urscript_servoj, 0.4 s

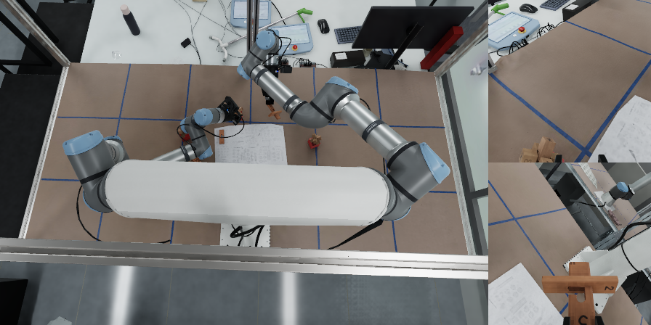R joints 55 4 20 -162 142 110, 544 -103 349, -83 -1 -56, -46 57 67, 27. L joints -36 -125 -89 -138 -97 -24, 563 59 184, 45 -50 -74, -78 -63 -5, 38. Camera -181 -4 1635, 30 1 -95, 3 -100 -1
servoj([0.9647, 0.0656, 0.3502, -2.8306, 2.4813, 1.9241]) # right
rq_move(177) # right
servoj([-0.6316, -2.1731, -1.5533, -2.4056, -1.6995, -0.4127]) # left
rq_move(144) # left

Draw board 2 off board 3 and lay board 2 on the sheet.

rq_move(255) # right
servoj([-0.7404, -2.2139, -1.4494, -2.8561, -1.7870, 0.1906]) # left
rq_move(143) # left
